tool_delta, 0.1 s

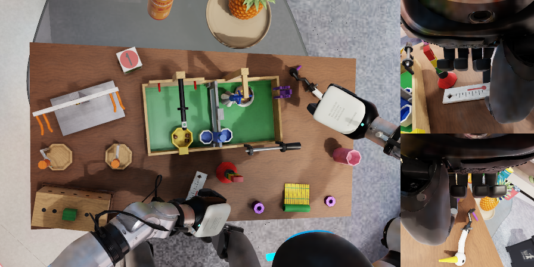R 440 771 18, 14 95 29, 90 0 -44, 13, tips -30 -82 201, -27 -111 211, -11 -72 124, 12 -75 124, 33 -86 130. L 127 827 -214, -3 100 5, 92 4 -39, 27, tips 3 80 199, 4 125 207, 10 76 122, 32 81 120, 54 87 122. Camera 1016, 18 98 -5, 98 -18 0

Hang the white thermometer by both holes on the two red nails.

R500500500500500500487t500500500i500500500r500500500 L512475475508512513473t500500500
